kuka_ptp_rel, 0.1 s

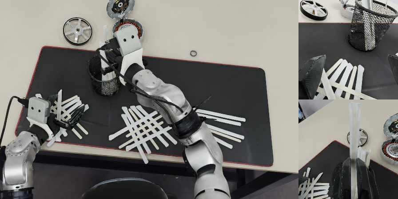R joints -58 -18 23 12 59 46 -19, 442 13 174, 81 48 -33, 46 -87 -15, 7. L joints -14 23 6 0 -23 33 -34, 364 128 64, 77 -58 -26, -54 -82 22, 82. Camera 0 1 861, 41 -9 -91, -10 -99 6

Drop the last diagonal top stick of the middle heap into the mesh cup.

R: PTP_REL {A1 2.22, A2 0.35, A3 1.30, A4 0.10, A5 -1.49, A6 -2.17, A7 0.55}
R: GRIP(2.8)
